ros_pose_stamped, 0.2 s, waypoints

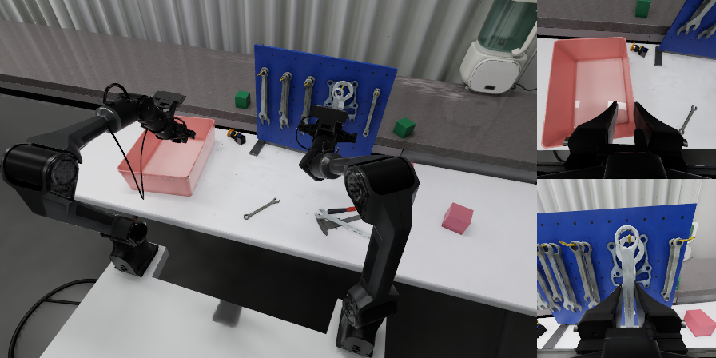R 462 -121 254, 100 -4 -3, -4 -100 -1, 18. L 300 298 202, 57 0 -82, 1 -100 0, 26. Camera -303 -180 765, 66 22 -72, 32 -95 0
right_pose: {position: {x: 0.4618, y: -0.1214, z: 0.2540}, orientation: {x: 0.716, y: -0.016, z: 0.698, w: 0.011}}
right_gripper: {position: 0.0178}
left_pose: {position: {x: 0.2997, y: 0.2977, z: 0.2018}, orientation: {x: -0.954, y: -0.003, z: -0.301, w: 0.001}}
left_gripper: {position: 0.0259}

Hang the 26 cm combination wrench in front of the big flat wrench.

right_pose: {position: {x: 0.4991, y: -0.1263, z: 0.2470}, orientation: {x: 0.711, y: -0.040, z: 0.702, w: 0.024}}
right_gripper: {position: 0.0000}
left_pose: {position: {x: 0.3003, y: 0.2973, z: 0.2008}, orientation: {x: -0.954, y: -0.002, z: -0.301, w: 0.000}}
left_gripper: {position: 0.0262}
